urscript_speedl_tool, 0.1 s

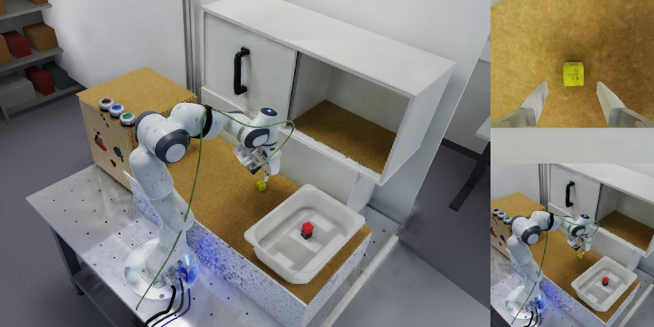R 132 1188 1333, 0 100 0, 43 0 -90, 63. Camera 1269, 3 65 76, 100 -5 0

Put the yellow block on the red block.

speedl(in_tool([0.004, 0.002, 0.016, 0.00, 0.00, 0.00]), a=5)
rq_move(49)
